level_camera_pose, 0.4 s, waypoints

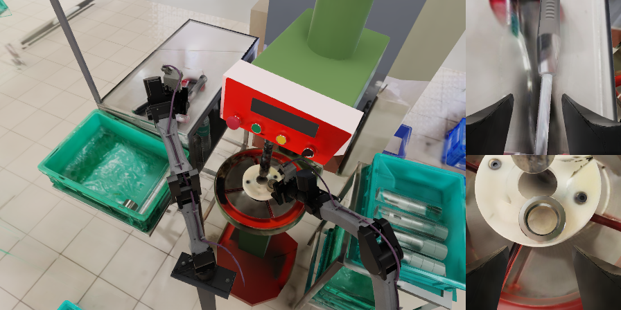R 213 1043 677, -52 51 69, 80 0 60, 68. L -184 770 897, 31 37 88, 95 -4 -31, 52. Camera 1129, 2 77 64, 100 -2 0
R553761419448551569580500560068 L454692474531537588595496469052

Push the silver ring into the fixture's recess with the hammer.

R563750411442531575579500561069 L456695476532539586594499465050
